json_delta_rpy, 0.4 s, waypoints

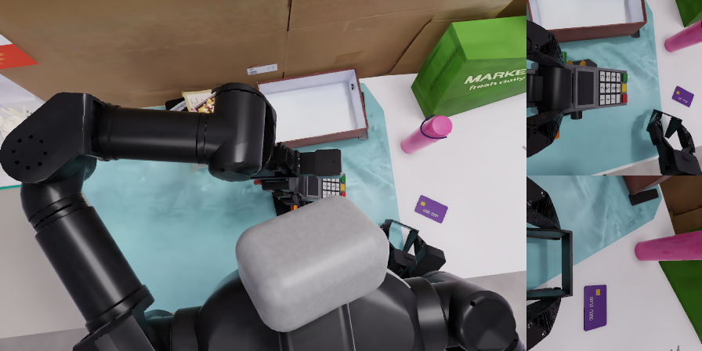R 116 -331 60, 66 -32 -69, -49 -87 -6, 80. L 251 -50 255, -7 -35 -93, -99 16 1, 54. Camera 139 44 1116, 16 -2 -99, -12 -99 0

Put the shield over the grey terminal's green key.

{"right": {"position": {"x": 17.2, "y": 19.3, "z": 23.7}, "rotation": {"roll": 7.2, "pitch": -13.4, "yaw": 17.7}, "grip": 0.43}, "left": {"position": {"x": -0.2, "y": 0.0, "z": 0.1}, "rotation": {"roll": 0.0, "pitch": -0.1, "yaw": -0.1}, "grip": 0.14}}
